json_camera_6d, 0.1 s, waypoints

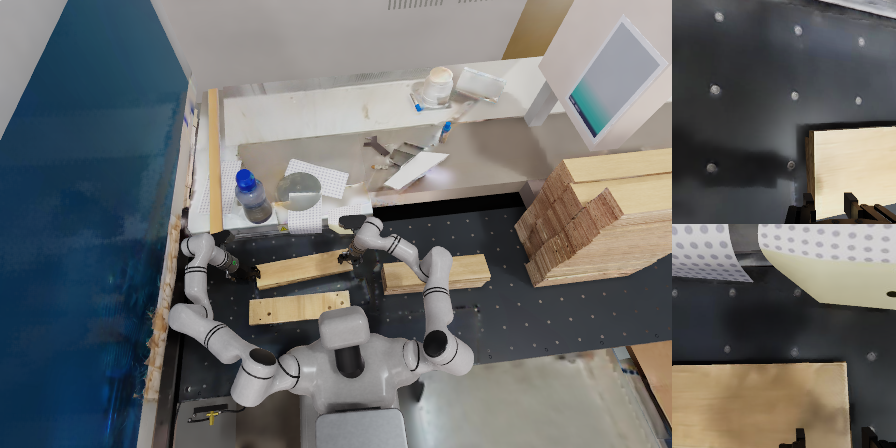R 47 142 1328, -18 39 90, 97 -9 23, 51. L -312 201 1302, 31 42 85, 94 -30 -19, 32. Camera 1288, -2 -49 -87
{"right": {"position": [0.047, 0.142, 1.328], "rotation": [-0.171, -0.918, 0.358, 0.969, -0.090, 0.231], "gripper": 0.051}, "left": {"position": [-0.312, 0.201, 1.302], "rotation": [-0.172, -0.859, 0.483, 0.935, -0.296, -0.194], "gripper": 0.032}}

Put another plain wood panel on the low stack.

{"right": {"position": [0.043, 0.134, 1.334], "rotation": [-0.159, -0.920, 0.357, 0.968, -0.076, 0.237], "gripper": 0.050}, "left": {"position": [-0.309, 0.194, 1.311], "rotation": [-0.166, -0.861, 0.480, 0.937, -0.289, -0.194], "gripper": 0.031}}
